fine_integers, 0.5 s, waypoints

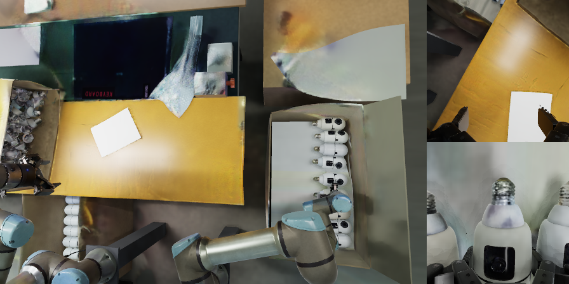R 313 -811 -379, 0 -9 -100, 100 2 0, 69. L 421 283 289, 0 -1 -100, 86 50 0, 87. Camera 487 -483 1192, 6 19 -98, 2 -98 -19
31297,-81141,-37949,21556,21949,-962,6876,42069,28255,28856,15643,27224,-80,8738

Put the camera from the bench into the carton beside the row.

31274,-81376,-38240,21583,21944,-958,2869,42070,28245,28872,15610,27226,-90,8731
